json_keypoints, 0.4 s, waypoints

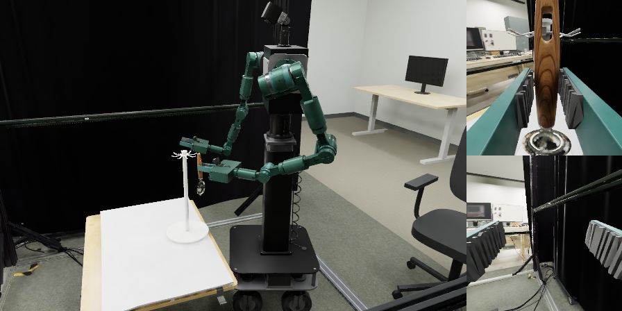R 543 -476 266, 97 0 25, 0 -100 0, 80. L 360 219 365, 91 -41 -1, -41 -91 0, 25. Base. Camera 226 1690 957, -1 -94 -34, -100 1 0
{"right": {"points": [426.4, -475.9, 236.0, 542.7, -426.1, 266.0, 542.5, -526.1, 266.0]}, "left": {"points": [250.7, 268.1, 366.2, 351.0, 198.6, 365.1, 369.3, 239.2, 365.2]}, "base": [0.0, 0.0, 0.000]}

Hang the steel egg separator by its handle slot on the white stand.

{"right": {"points": [426.5, -475.9, 235.9, 542.7, -426.0, 265.8, 542.5, -526.0, 266.0]}, "left": {"points": [257.4, 267.0, 367.4, 362.8, 208.7, 366.6, 371.0, 226.9, 366.6]}, "base": [-0.1, 0.0, 0.000]}
